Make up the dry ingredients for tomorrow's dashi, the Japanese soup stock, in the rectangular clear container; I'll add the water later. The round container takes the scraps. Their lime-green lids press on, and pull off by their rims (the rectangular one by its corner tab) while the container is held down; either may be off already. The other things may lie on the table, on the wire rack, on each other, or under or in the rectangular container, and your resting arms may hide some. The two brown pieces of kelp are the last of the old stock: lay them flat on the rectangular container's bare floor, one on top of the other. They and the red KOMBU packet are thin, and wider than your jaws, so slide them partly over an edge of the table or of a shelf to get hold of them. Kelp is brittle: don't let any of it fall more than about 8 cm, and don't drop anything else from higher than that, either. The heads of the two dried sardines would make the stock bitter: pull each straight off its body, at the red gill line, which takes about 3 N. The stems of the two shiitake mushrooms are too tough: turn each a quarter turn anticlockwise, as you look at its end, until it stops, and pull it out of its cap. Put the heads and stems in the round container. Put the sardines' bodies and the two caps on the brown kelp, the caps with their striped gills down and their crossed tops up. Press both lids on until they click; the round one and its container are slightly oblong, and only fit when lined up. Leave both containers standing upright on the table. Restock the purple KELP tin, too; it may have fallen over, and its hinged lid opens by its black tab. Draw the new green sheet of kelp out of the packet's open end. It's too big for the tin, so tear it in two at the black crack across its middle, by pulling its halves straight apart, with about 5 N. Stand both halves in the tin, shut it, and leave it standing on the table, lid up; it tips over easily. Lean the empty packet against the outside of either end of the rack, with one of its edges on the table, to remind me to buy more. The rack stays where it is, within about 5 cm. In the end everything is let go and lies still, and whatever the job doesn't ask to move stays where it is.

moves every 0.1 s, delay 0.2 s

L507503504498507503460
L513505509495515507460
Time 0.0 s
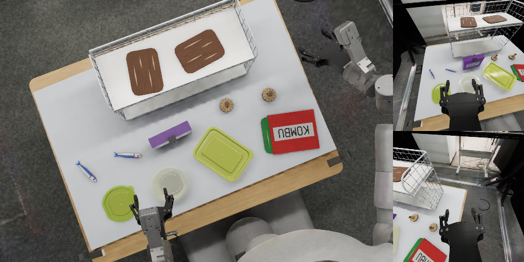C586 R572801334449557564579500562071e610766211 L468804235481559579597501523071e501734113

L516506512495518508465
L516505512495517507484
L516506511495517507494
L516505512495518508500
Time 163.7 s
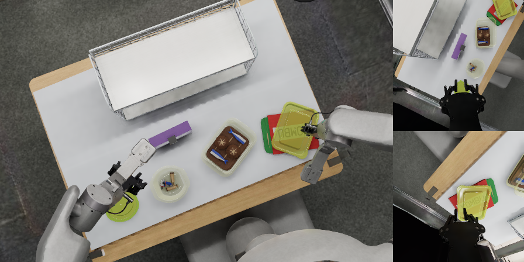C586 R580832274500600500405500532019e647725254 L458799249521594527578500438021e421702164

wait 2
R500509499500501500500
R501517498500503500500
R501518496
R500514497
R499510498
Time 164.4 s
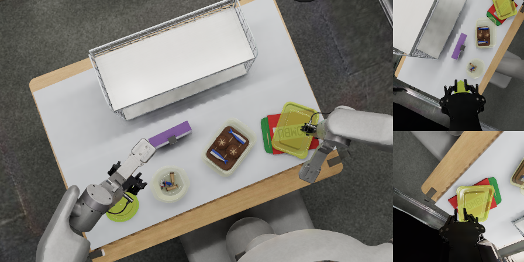C586 R580836274499600500406499535019e646727254 L458799249521594527578500438021e421702164

R499508499
R499505499499500500481
R500502499499500500481
R501501499500500500490
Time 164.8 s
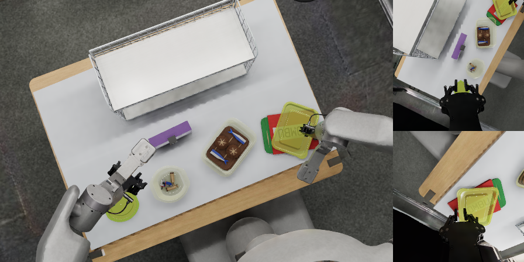C586 R581840274500600500407500536019e645729254 L458799249521594527578500438021e421702164

R501501499500500500490
R501501498500500500490
R501488498
R501476498
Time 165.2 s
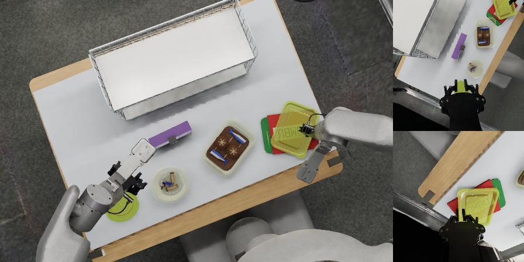C586 R580840274499600500407499536011e645729254 L458799249521594527578500438021e421702164

R500469502
R499467504
R499480503
R500493503
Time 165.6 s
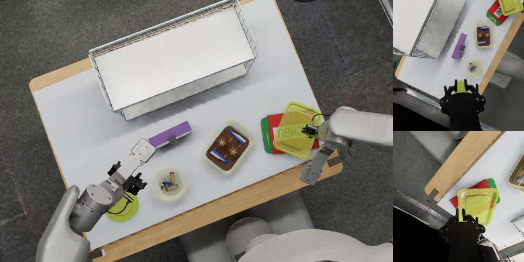C586 R581833272499600499407500536011e647725254 L458799249521594527578500438021e421702164

hold
hold
hold
hold
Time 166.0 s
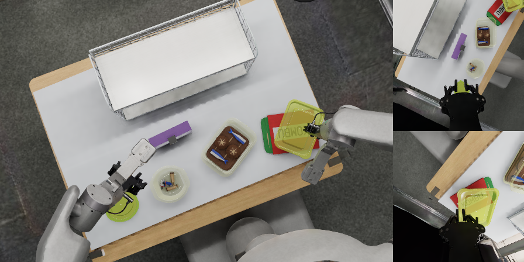C586 R581828273499600500407499536011e649722254 L458799249521594527578500438021e421702164

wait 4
R495477500500502500490
R490454500500505501490
R484444504501506502490
R484445504501506501490
R474461504502506502490
R467477505502506502490
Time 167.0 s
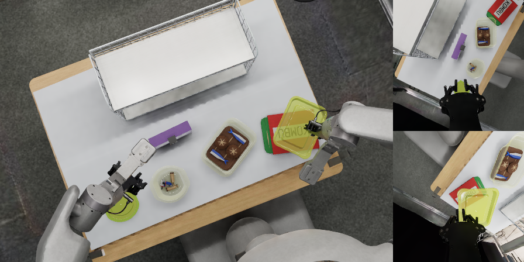C586 R577813272499600498409500542011e651718254 L458799249521594527578500438021e421702164

R464484501501505501490
R462491502501504501490e472505528
R461497503501504501490
R459498505501505501490
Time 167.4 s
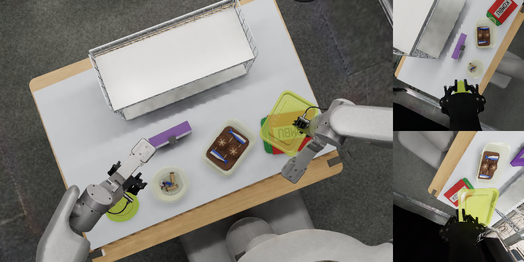C586 R565801273499600500414499551011e644721260 L458799249521594527578500438021e421702164

R472499502
R478510503501502500490
R478523501500504500490e474505514
R476526498499503500490e472504515
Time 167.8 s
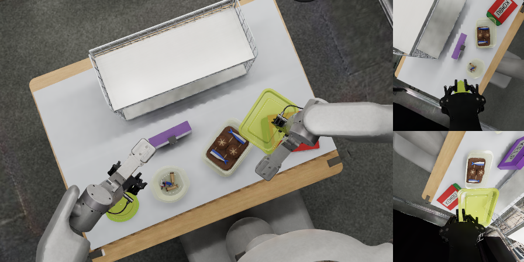C586 R553801274498600501417498556011e633722269 L458799249521594527578500438021e421702164

R485514502
R490514501500501500490
R493518500500502500490
R495519497e488498507
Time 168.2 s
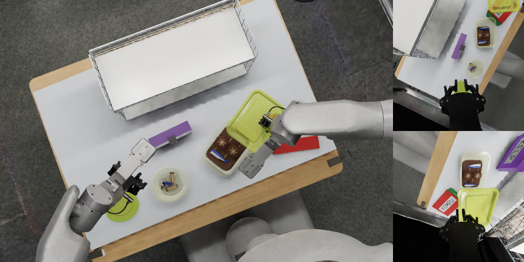C586 R545809274498600500419498559011e624724273 L458799249521594527578500438021e421702164

R496516497500501499490e488494508
R496509504
R496508502500501500490
R497508500
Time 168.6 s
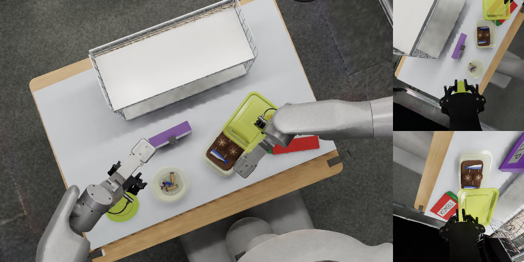C586 R544816274499600500421499561011e621724275 L458799249521594527578500438021e421702164

R498509498e493497504
R497508498e492496505
R497506502501501500490
R497505501
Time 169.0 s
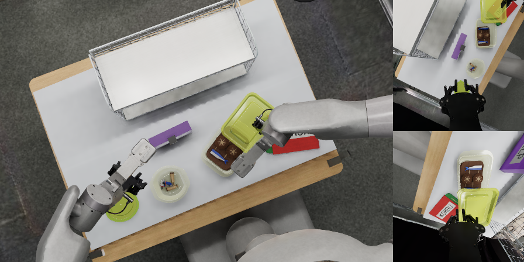C586 R543819273499600499421499561011e619725275 L458799249521594527578500438021e421702164

R499503499
R500502499e497498502
hold
hold
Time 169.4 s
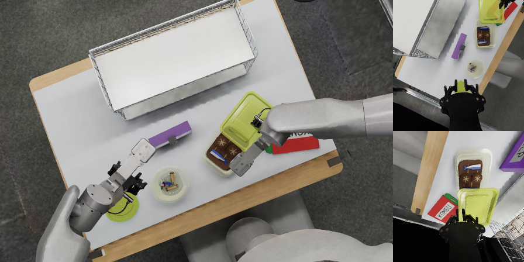C586 R542820274499600500422499562011e618724276 L458799249521594527578500438021e421702164

hold
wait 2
R490504488
R482507477500499500490
R482508475
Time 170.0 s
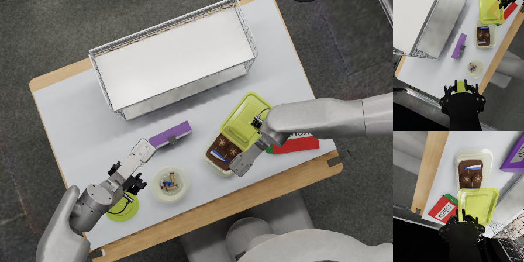C586 R542821273499600500422499563011e616724276 L458799249521594527578500438021e421702164

R482509475
R480510473
R486506479
R490506485499498500490e486504500
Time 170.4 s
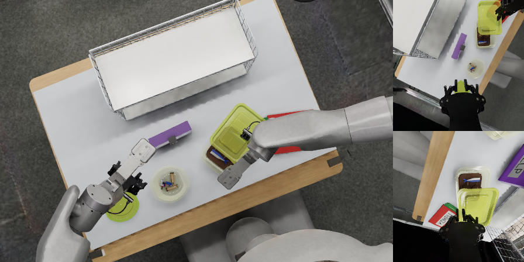C586 R534824265499600501422499562011e609728276 L458799249521594527578500438021e421702164

R490509486e485505499
R492512490
R497515494
R501515497
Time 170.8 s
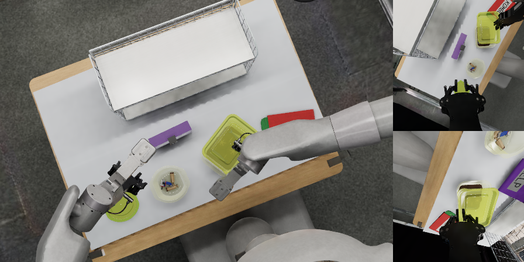C586 R530826259499600500421499561011e603731276 L458799249521594527578500438021e421702164

R500512497
R500507498
R501503498
R501501498500499500514
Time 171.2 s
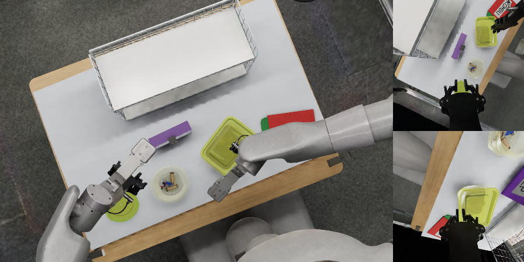C586 R529831258499600500421499561011e602734274 L458799249521594527578500438021e421702164

R501501498500499500511
R501501498500500500508
hold
hold
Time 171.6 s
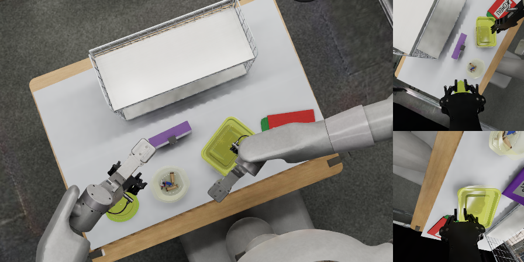C586 R529832258499600500421499561020e602734274 L458799249521594527578500438021e421702164

hold
R497490502500500500537
R493479505500500500537
R482480514500500500525
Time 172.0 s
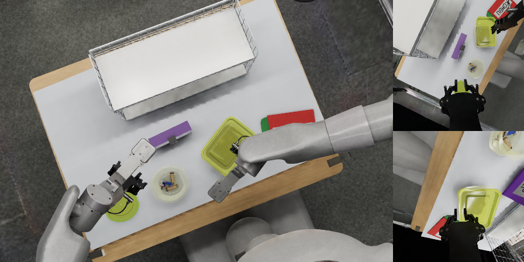C586 R529831257499600500421499561027e601734275 L458799249521594527578500438021e421702164

R478489518500500500507
R482495514
R487502510
R488506509
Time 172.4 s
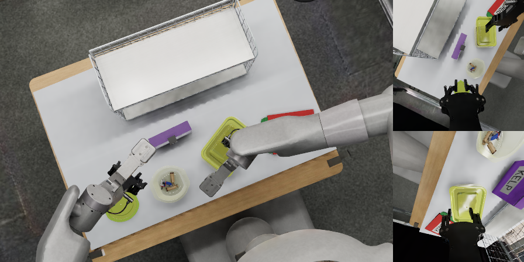C586 R524826262499600500421500561057e597731276 L458799249521594527578500438021e421702164

R491505506
R496507501
R499509499
R500508498
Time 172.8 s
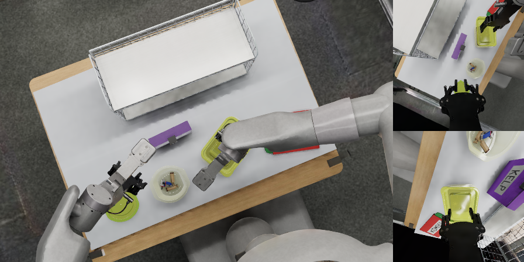C586 R520828265499600500421499561057e594732276 L458799249521594527578500438021e421702164

R500507499e496499501
R500508499e496499501
R499504502
R500505501
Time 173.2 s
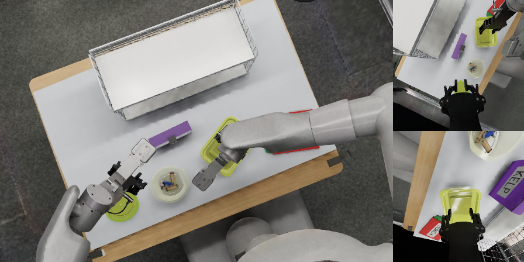C586 R519831265499600500421500561057e593733276 L458799249521594527578500438021e421702164

R501507501
R502507500
R502504499
R501503499
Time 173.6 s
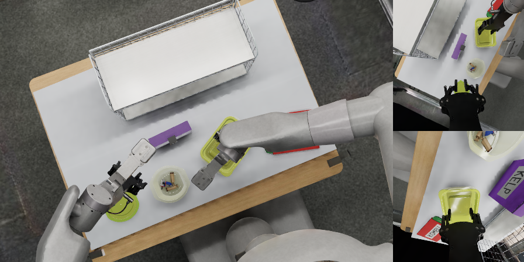C586 R519832265499600500421499561057e592733275 L458799249521594527578500438021e421702164

R501503499
R501503499
R502503499
R502503499
R502502499
R502502499
R502503498
R502503498
R502502499
R502502499
R502503498
R502488499
R502473499
R500463502
R499462504
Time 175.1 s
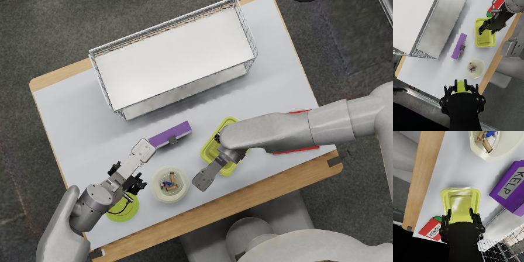C586 R519831264499600500421500561058e592733276 L458799249521594527578500438021e421702164

R499477503
R499492503
hold
hold
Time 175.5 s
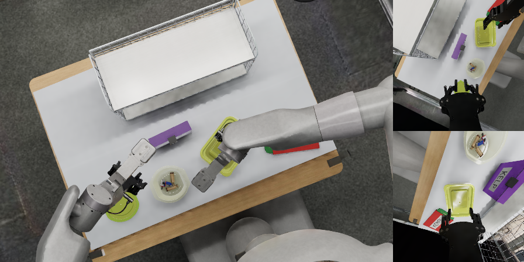C586 R519819265499600500420499561058e594726279 L458799249521594527578500438021e421702164

L492512495497498501500
L483523489495496503500
L481530485494496503500
L488520489495498502500
L488520490495498502500
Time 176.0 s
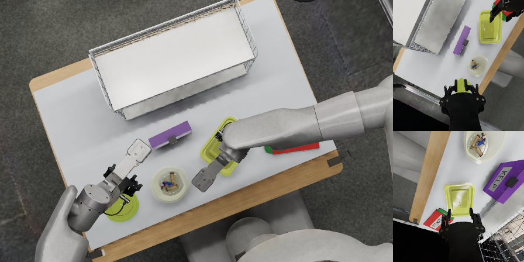C586 R519819265499600500421499561058e594726279 L453805246518595524580500441021e421703165

L484525489494497503500
L481530485493496504500
L488520490496498503500
L488520489495498503500
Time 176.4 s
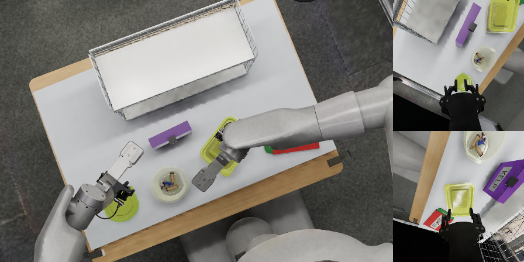C586 R519819265499600500421499561058e594726279 L446814242513598517583498444021e421705167

L484525488494497504500
L483527486494497504500
L489520489495498502500
L490517491496499502500
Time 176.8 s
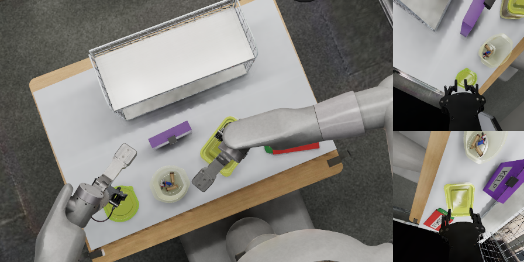C586 R519819265499600500421500561058e594726279 L440823237508599511585499448021e421708170

L491516492496499502500e502511503
L492515492496499502500e502511502
L495512494497499502500
L495509495
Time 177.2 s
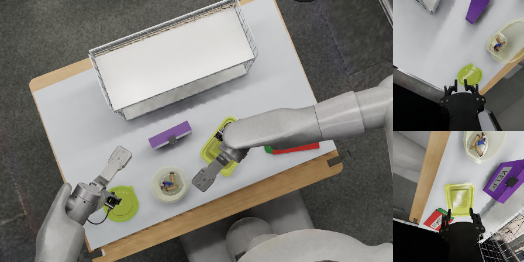C586 R519819265499600500421499561058e594726279 L435829234504600506586499449021e422711172

L496508497499500501500
L497507497498500501500
L498506497
L497506497499500501500
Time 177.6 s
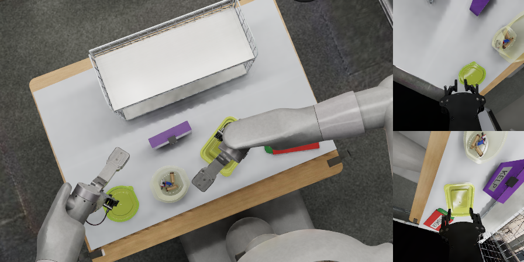C586 R519819265499600500421499561058e594726279 L433833232502600503587500451021e422713174

L498506496
L498506497498499501500
L499504498
L501502500
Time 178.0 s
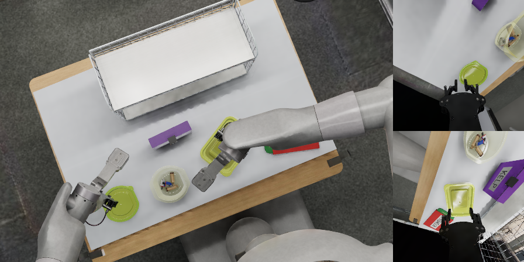C586 R519819265499600500421499561058e594726279 L432835231500600501587500451021e423714174

hold
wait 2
L501510499500501500500
L501518500
L502518499
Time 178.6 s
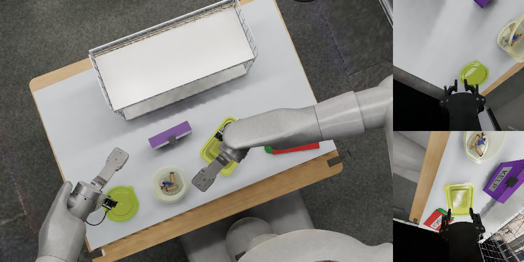C586 R519819265499600500421499561058e594726279 L431836231500600500587500451021e423715175

L502515499500501500500
L501511499
L501509499
L500506499500501500480
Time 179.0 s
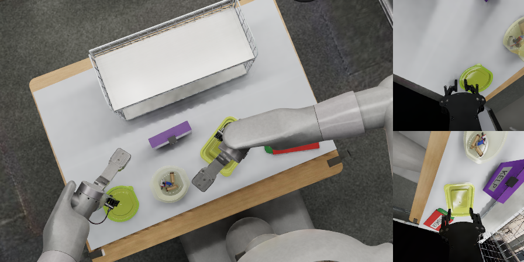C586 R519819265499600500421499561058e594726279 L432842231500600500587500451021e424718178

L500505498500501500480
L499502497500501500490
L500499498
hold
